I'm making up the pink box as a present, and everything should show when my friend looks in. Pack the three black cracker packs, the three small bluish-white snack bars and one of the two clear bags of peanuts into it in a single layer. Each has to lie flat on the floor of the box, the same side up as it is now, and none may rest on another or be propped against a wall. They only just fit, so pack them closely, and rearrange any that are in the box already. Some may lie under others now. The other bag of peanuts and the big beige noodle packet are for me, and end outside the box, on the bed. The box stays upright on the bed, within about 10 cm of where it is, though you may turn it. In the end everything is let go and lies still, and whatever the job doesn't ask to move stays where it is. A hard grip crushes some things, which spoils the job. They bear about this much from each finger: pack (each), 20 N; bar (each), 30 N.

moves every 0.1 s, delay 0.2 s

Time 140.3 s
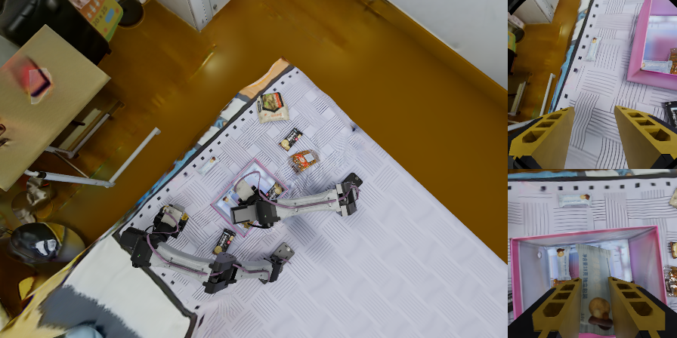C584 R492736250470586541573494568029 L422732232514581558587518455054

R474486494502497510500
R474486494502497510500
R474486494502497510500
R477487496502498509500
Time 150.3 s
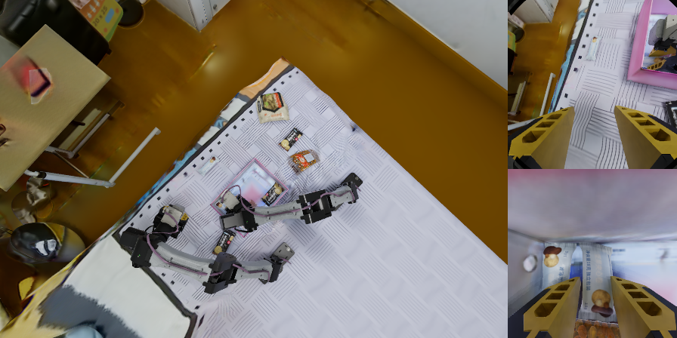C584 R475768241462585538568498573039 L422732232513581557587518455054

R499430509503502504500 L500504501
R501426510503501504500 L500504503500501501500
R504423511503501504500 L500505506500502501500
R504421511503501504500 L501505507
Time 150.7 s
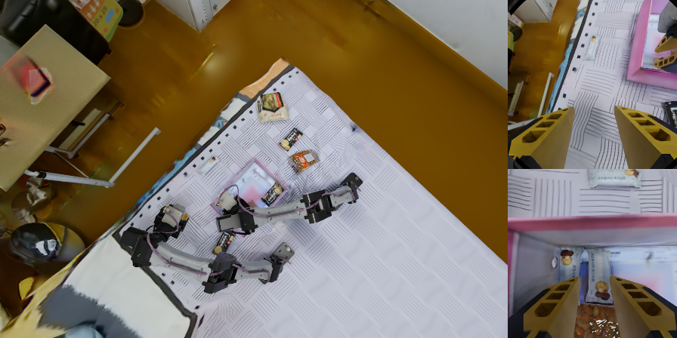C584 R474757240463585537568497573039 L422734231514581557588516455054

R512424520502496503539 L503507513500503501500
R522430528501492501539 L505508517500503501500
R527440531501490500521 L506506520500504501500
R530449539500488500500 L508507525500504500500
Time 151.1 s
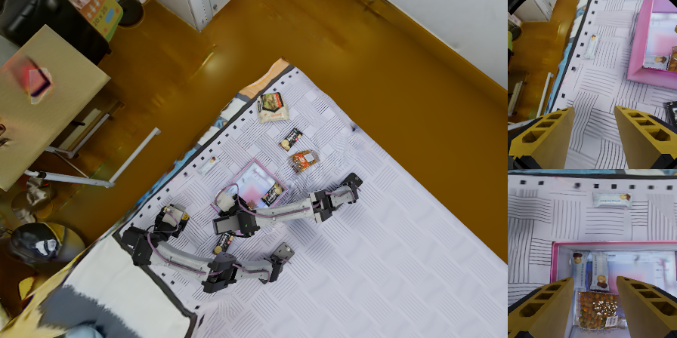C584 R475744240462586534564498577077 L422735233515581557587516454054

R530459542499484500500 L509508528500504500500
R526467536499485501500 L507509525499503500500
R523468535499482502500 L508512528499504500500
R522469533499480503500 L509515529499504499500
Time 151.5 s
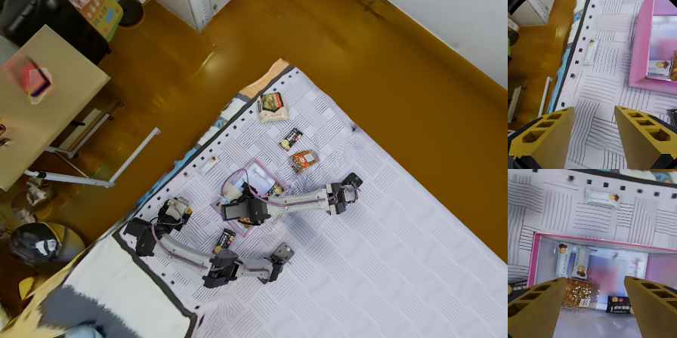C584 R486739251466590527554496584077 L425736240517581556585517450054

R521469529499482504500 L507516526499503499500
R522468532499481504500 L508517528498503499500
R523468534499480504500 L508516530498503499500
R522471531500482503500 L507515527499503499500
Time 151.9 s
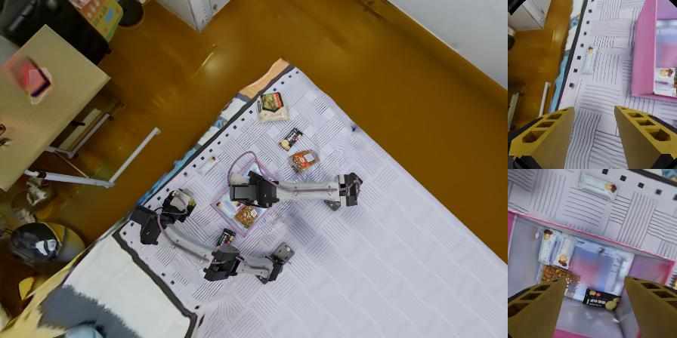C584 R493739259466593516539498592077 L428738248520581555583516447054

R525472532501481502500 L507514529499504500500
R529474532501479501500 L507512530500504500500
R529475528502481500500 L505510528500503501500
R532476531502480500500 L507511529500503501500
